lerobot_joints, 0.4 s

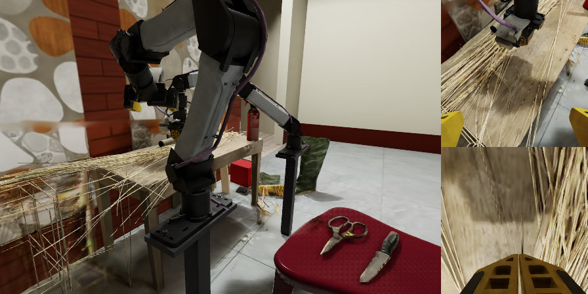R joints 36 144 135 -77 -6 -59, 394 -21 63, -1 12 -99, 100 9 0, 0. L joints -9 64 53 -38 36 32, 275 191 222, 45 -66 -60, -82 -57 1, 94. Camera -296 668 288, 55 -80 -25, -82 -57 0
{"right_j1.pos": 36.1, "right_j2.pos": 144.2, "right_j3.pos": 135.2, "right_j4.pos": -77.2, "right_j5.pos": -5.8, "right_j6.pos": -58.9, "right_grip.pos": 0, "left_j1.pos": -8.6, "left_j2.pos": 63.6, "left_j3.pos": 53.3, "left_j4.pos": -37.8, "left_j5.pos": 35.6, "left_j6.pos": 32.3, "left_grip.pos": 99}

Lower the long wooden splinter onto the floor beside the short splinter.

{"right_j1.pos": 37.5, "right_j2.pos": 137.4, "right_j3.pos": 124.4, "right_j4.pos": -73.2, "right_j5.pos": -5.8, "right_j6.pos": -57.5, "right_grip.pos": 0, "left_j1.pos": -8.6, "left_j2.pos": 63.6, "left_j3.pos": 53.3, "left_j4.pos": -37.8, "left_j5.pos": 35.6, "left_j6.pos": 32.3, "left_grip.pos": 100}
